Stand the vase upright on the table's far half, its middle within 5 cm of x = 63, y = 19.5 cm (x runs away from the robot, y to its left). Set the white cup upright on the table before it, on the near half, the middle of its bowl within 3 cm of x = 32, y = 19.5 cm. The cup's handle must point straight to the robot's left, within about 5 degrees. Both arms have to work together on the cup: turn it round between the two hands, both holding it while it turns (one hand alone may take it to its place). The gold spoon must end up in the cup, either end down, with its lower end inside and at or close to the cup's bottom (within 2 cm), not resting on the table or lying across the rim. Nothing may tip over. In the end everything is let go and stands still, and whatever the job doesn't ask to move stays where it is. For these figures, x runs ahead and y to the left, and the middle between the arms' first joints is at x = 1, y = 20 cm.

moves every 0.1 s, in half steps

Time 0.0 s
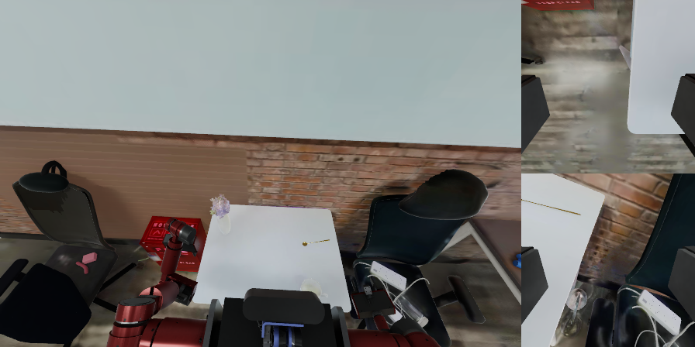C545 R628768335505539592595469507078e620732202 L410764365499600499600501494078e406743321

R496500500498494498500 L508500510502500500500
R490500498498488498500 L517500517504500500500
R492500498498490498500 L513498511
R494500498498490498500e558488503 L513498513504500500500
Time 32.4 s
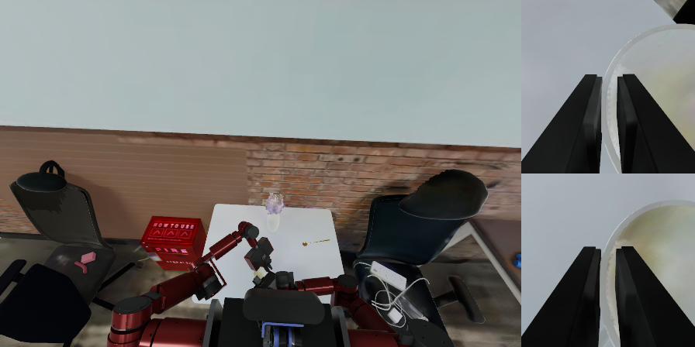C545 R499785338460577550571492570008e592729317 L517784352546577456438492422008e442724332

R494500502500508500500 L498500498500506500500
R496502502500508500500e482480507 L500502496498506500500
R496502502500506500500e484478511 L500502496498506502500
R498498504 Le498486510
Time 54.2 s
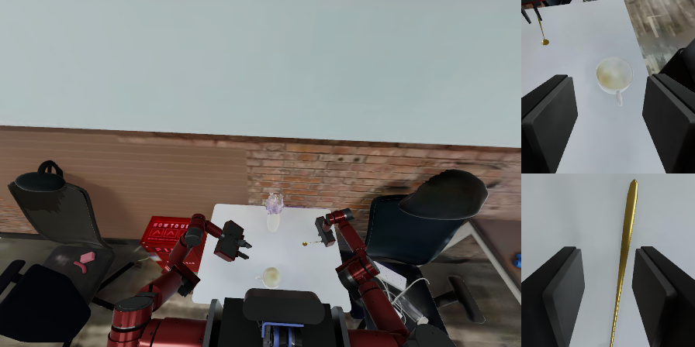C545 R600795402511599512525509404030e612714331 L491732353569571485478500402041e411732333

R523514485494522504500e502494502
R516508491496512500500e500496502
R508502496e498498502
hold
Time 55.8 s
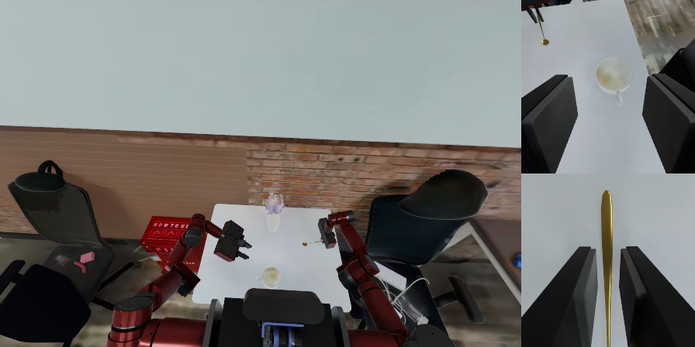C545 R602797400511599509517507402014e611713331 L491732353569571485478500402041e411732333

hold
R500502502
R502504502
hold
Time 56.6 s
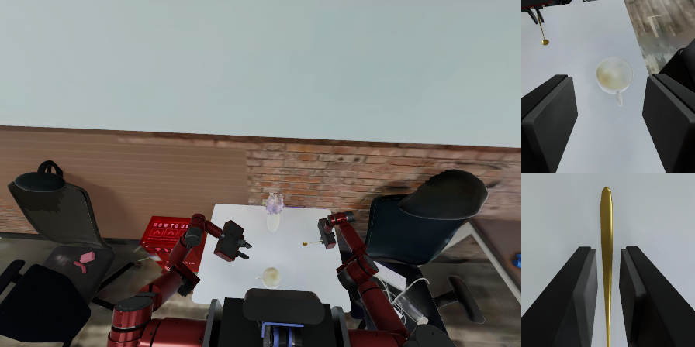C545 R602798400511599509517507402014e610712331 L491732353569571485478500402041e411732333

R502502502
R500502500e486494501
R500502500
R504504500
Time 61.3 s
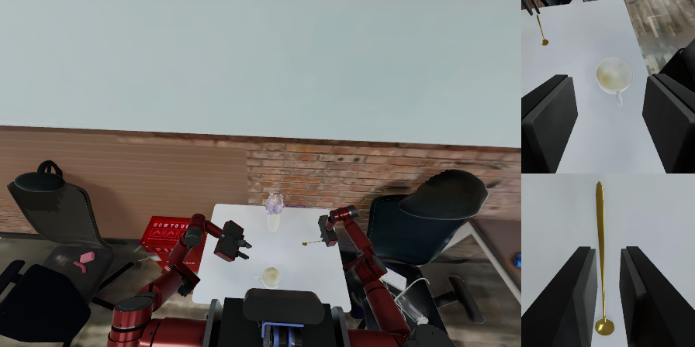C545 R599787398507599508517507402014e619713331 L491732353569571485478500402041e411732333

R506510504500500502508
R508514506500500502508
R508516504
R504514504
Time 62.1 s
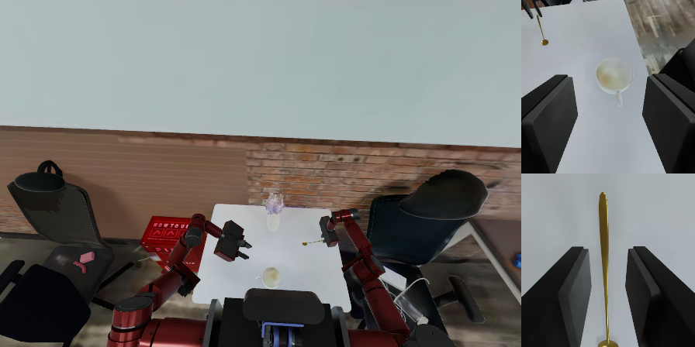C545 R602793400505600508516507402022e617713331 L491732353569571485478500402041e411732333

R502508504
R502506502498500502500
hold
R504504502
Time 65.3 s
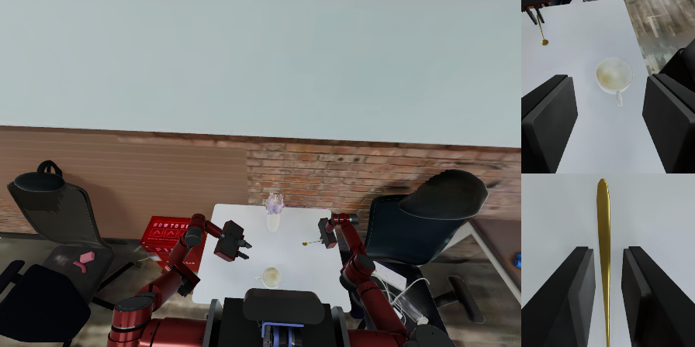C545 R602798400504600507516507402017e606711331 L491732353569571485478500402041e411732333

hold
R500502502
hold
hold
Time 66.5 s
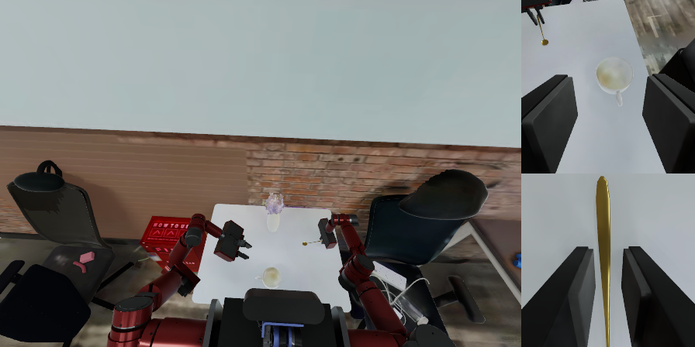C545 R601799400504600508516507402017e606711331 L491732353569571485478500402041e411732333

hold
R500500500
hold
hold
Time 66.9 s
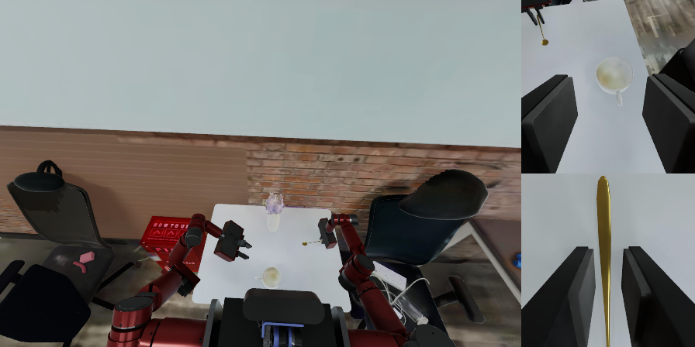C545 R601799400504600508516507402017e606711331 L491732353569571485478500402041e411732333

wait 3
R500502500500500500495
R500502500500500500495
R500498498500500500486
R500496498500500500487
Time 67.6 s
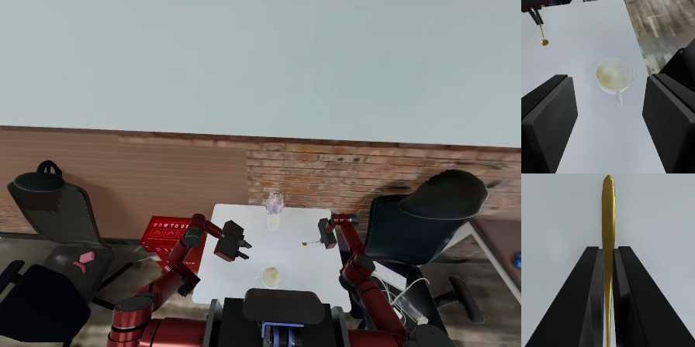C545 R601799400504600508516507402005e607711331 L491732353569571485478500402041e411732333

hold
hold
hold
hold
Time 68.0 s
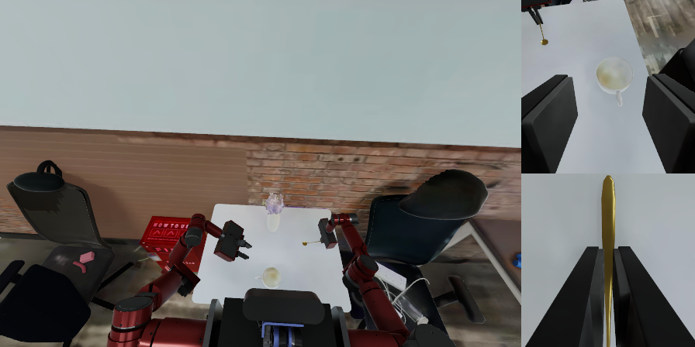C545 R602799400504600508516507402005e610712331 L491732353569571485478500402041e411732333

hold
hold
hold
hold
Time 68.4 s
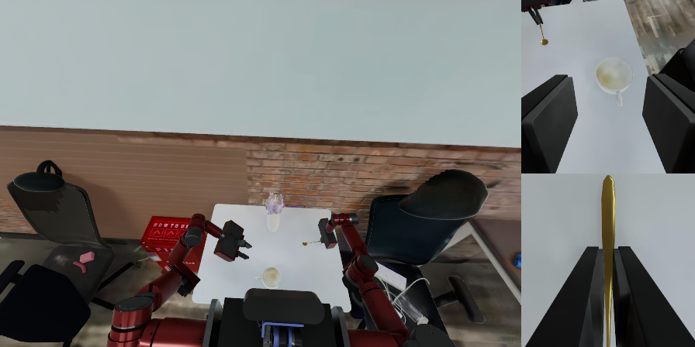C545 R601799400504600508516507402005e611712331 L491732353569571485478500402041e411732333

hold
R498482498
R498464494
R483450483
R463442474
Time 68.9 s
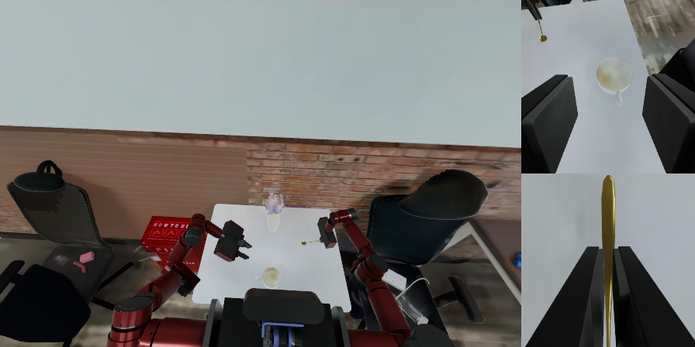C545 R598791397504600507516507401005e620712331 L491732353569571485478500402041e411732333

R455440470
R452440468
R459452474
R467466482
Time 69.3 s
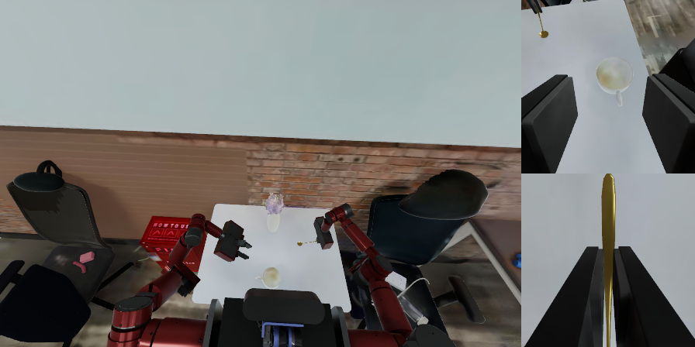C545 R589780391504600508516507402005e624711331 L491732353569571485478500402041e411732333

R484482491
R494494498
hold
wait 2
R496494500502494500496
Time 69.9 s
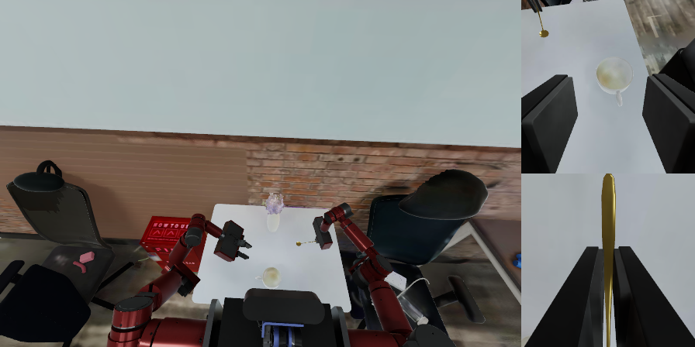C545 R587778390504600508517507402005e624711331 L491732353569571485478500402041e411732333

R492486500506488500496
R488476499508480498496
R486470497510472498496
R482466499512470499496
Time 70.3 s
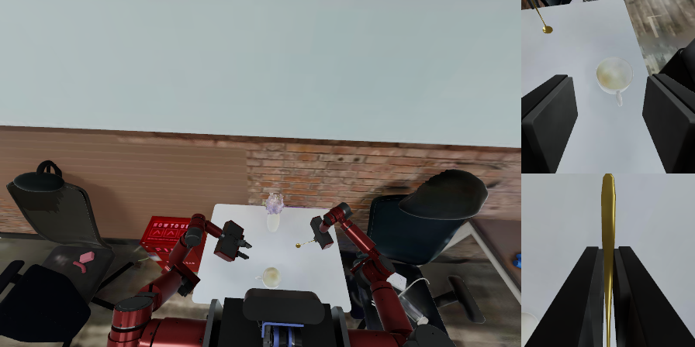C545 R584772390503599515534513407005e626712330 L491732353569571485478500402041e411732333

R482464499514468497496e506516494
R478466495514466497496e502522492
R470470491512468499496
R474480491510474498496
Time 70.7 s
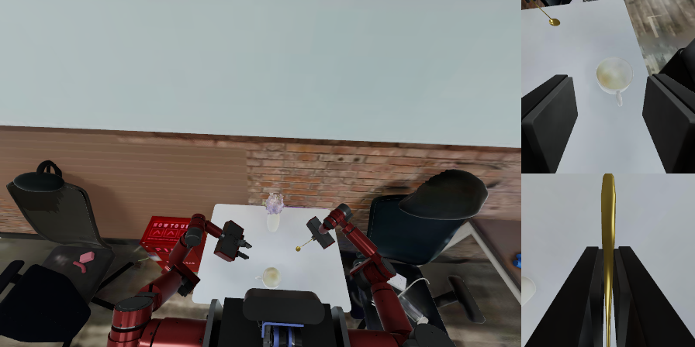C545 R579766389500597525555521419005e628715329 L491732353569571485478500402041e411732333

R477488489508478498496
R477492487508480500496e492526490
R484496493506486500496e485530489
R477498489504486500496
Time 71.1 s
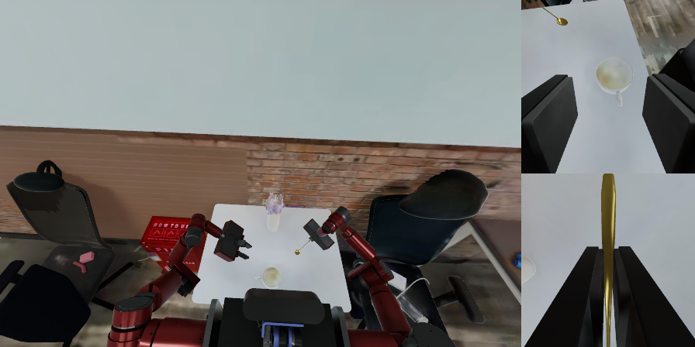C545 R575764387498595530565525428005e627718328 L491732353569571485478500402041e411732333

R475496487506484500496
R475496487506482500496
R479498489506484498496e486524491
R479498489506484498496e481528489
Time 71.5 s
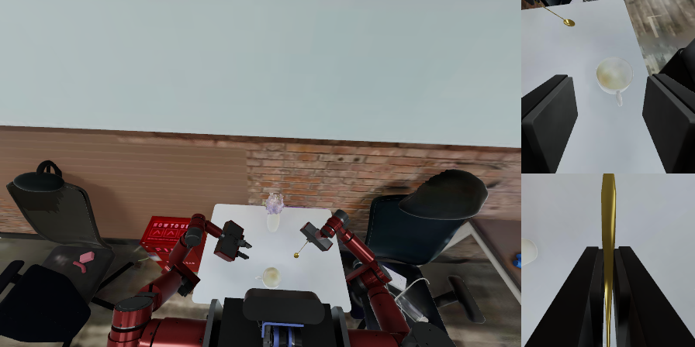C545 R571763385495594535574527438005e625721326 L491732353569571485478500402041e411732333

R471498485506482500496
R473496487506482500496
R477498489506484500496
R479498489506484500496e487520489
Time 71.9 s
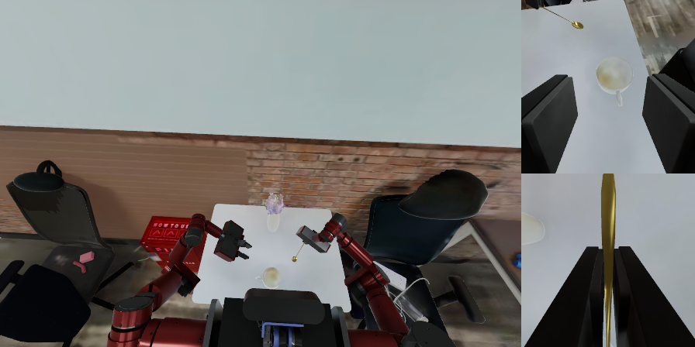C545 R566762382491592538581529449005e624724325 L491732353569571485478500402041e411732333

R477496487506482498496e485522489
R471496483506482500496
R477496487506484500496
R479498489506484498496
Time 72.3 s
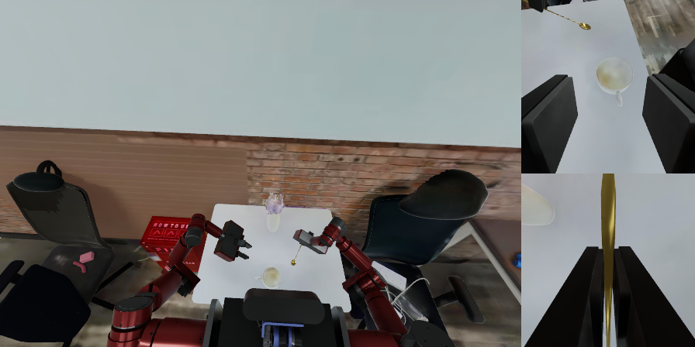C545 R561761380487590541586531460005e623727323 L491732353569571485478500402041e411732333

R475498489506484498496
R475496487508482500496
R479496489506484500496
R479498489506486498496e492512492
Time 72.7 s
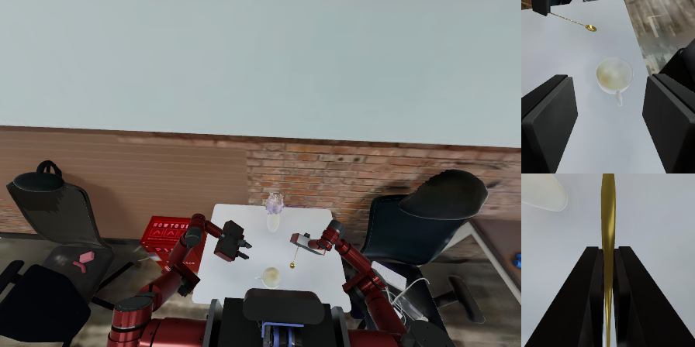C545 R556760377482589543591532472005e622727323 L491732353569571485478500402041e411732333

R475496487508482498496e490514490
R473498483506480500496
R479498489504484500496
R479498489506486500496
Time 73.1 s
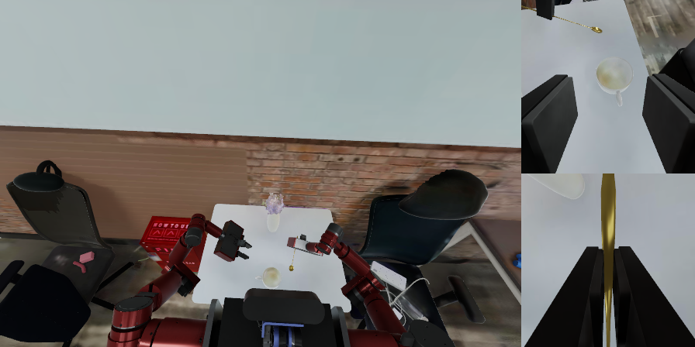C545 R551759375477586545594532487005e621729321 L491732353569571485478500402041e411732333

R475496487508484498496
R475496487506482498496
R479496489506484500496
R479496489506484500496
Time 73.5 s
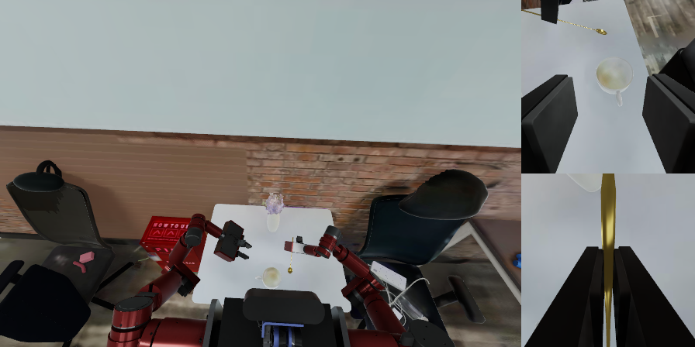C545 R546758372472584546595531501005e621730321 L491732353569571485478500402041e411732333

R477498487506482498496
R475496487508482498496
R477496489506484500496
R479498489506484500496e492510492
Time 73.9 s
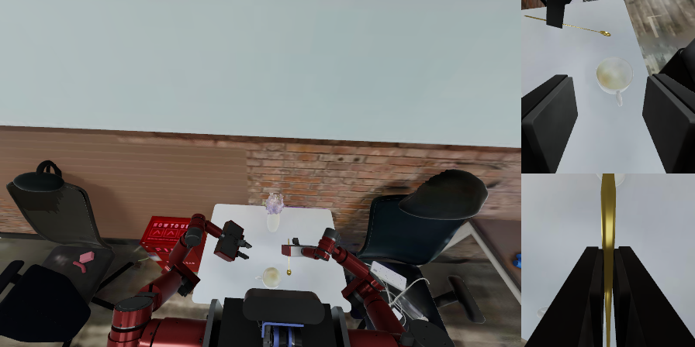C545 R541757370467582547594530514005e620730321 L491732353569571485478500402041e411732333

R477496487506484498496e490512492
R473496485506482498496
R477496489506484500496
R479498487506486500496
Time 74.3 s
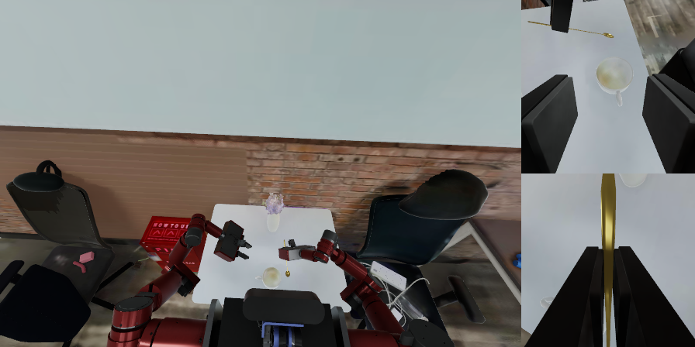C545 R536757367462580546592528527005e619731320 L491732353569571485478500402041e411732333

R477498487508482498496
R475496487508482498496
R479496489506486500496
R477496489506484500496
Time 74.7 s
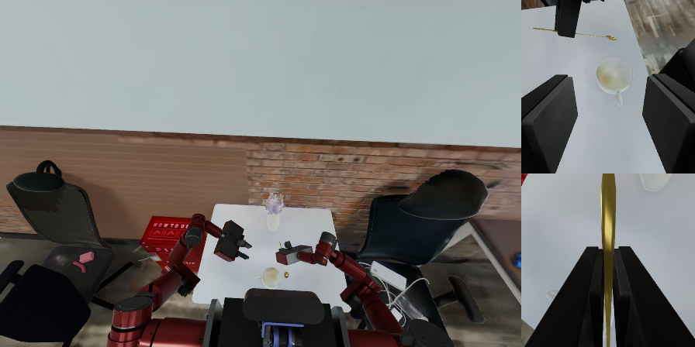C545 R531756365457578545588526540005e618732320 L491732353569571485478500402041e411732333

R477496487506482498496e490508492
R475496487506482498496e488510493
R477496487506484500496
R479496487506484500496
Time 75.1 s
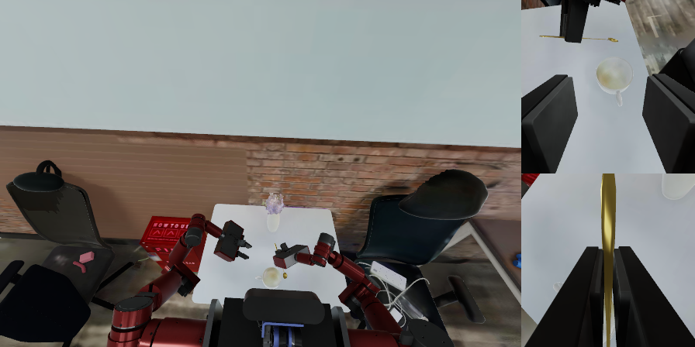C545 R526755362452576543582522552005e617733319 L491732353569571485478500402041e411732333

R477498487506484500496
R475498487506482498496
R479498489506484498496
R479496489506486500496e486510493
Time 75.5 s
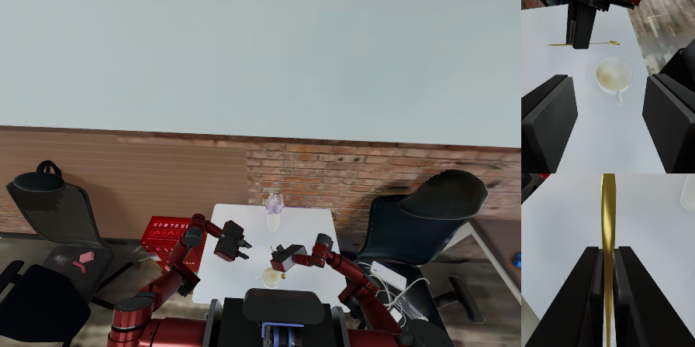C545 R522754360448575541576520562005e616732319 L491732353569571485478500402041e411732333

R475496487508484500496e484512491
R473496485506482500496
R479496489506484498496
R479496489506484498496
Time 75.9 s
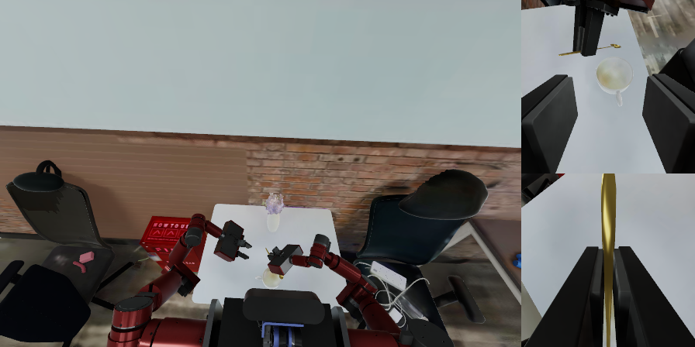C545 R516753357443574537567515573005e613733319 L491732353569571485478500402041e411732333

R475496487506482498496
R475494487508482500496e484506495
R479496489506486500496e486508493
R477498487504486500496
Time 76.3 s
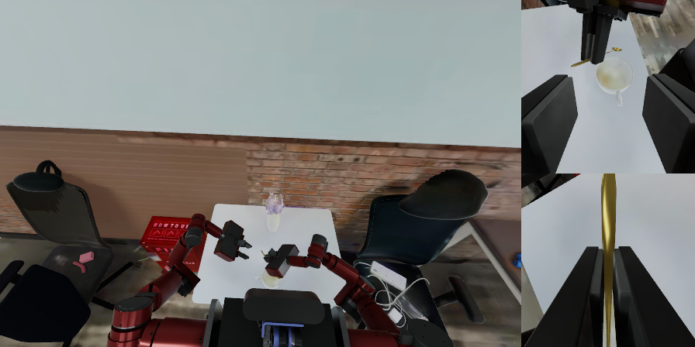C545 R511752354439572533558511581005e611733318 L491732353569571485478500402041e411732333

R475496487508482498496
R475494487508482498496
R479496489506484500496
R488510493504492500496e491514488
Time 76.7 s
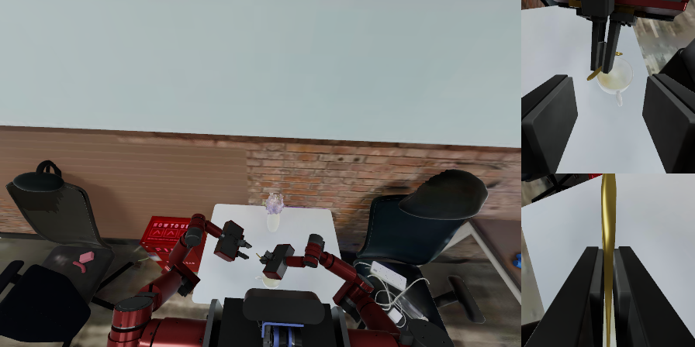C545 R507752352436571530548506588005e609733319 L491732353569571485478500402041e411732333

R496524496e493520480
R496528494500496500496
R496528498
R498530498
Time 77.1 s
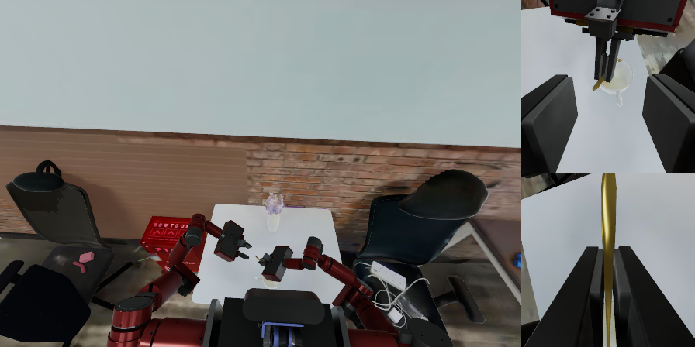C545 R506757352436571529546506588005e609736316 L491732353569571485478500402041e411732333

R498530496500498500496
R498524498
R500524500
R500526500
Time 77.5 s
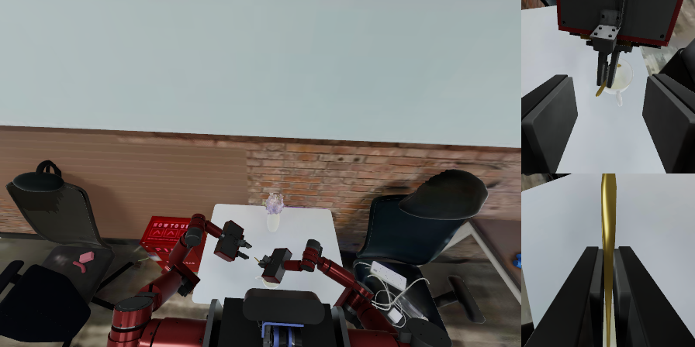C545 R505763351436571529546506589005e610738314 L491732353569571485478500402041e411732333

R502526498
R502522498
R500520500
R500518500
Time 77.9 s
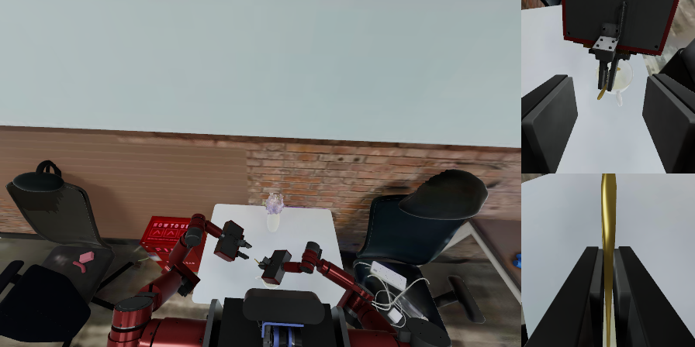C545 R505767351436571529546506589005e610740312 L491732353569571485478500402041e411732333

R500518500
R500516500
R502514498
R502512500
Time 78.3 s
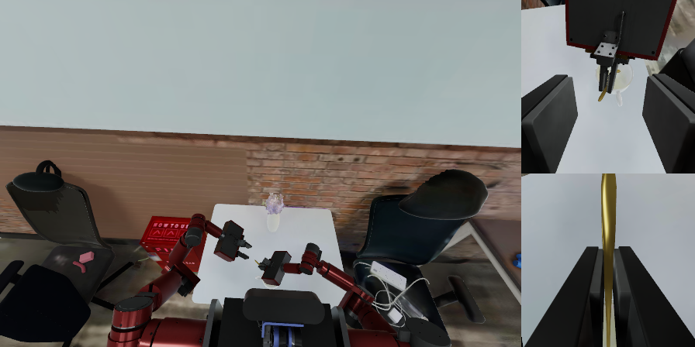C545 R506770351436571529546506589005e611741311 L491732353569571485478500402041e411732333

R500510500
R500508500
R500508500
R500510500
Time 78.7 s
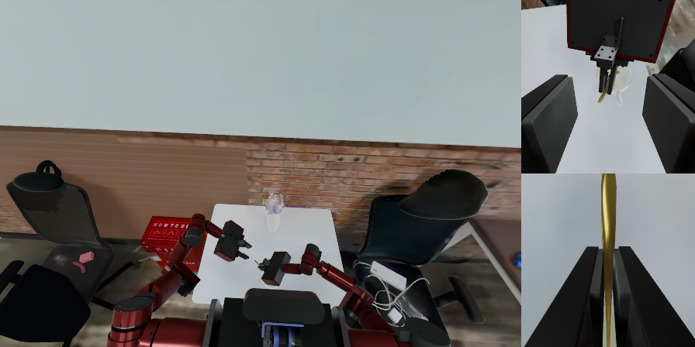C545 R505771351436571529546506589005e611741310 L491732353569571485478500402041e411732333

R500508498
R502508498
R500506500
R500506500
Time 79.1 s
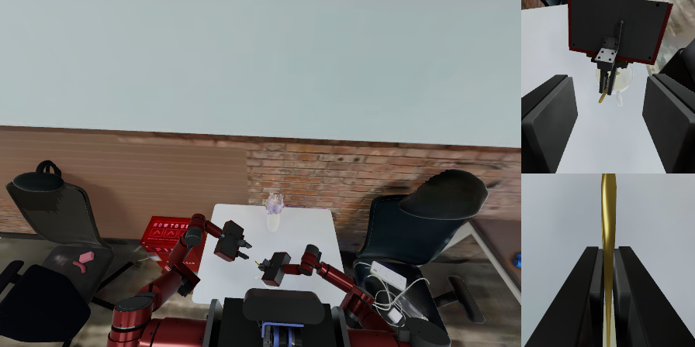C545 R506773351436571529546506589005e611742309 L491732353569571485478500402041e411732333

R500506500
R500506500
R500506500
R500506500
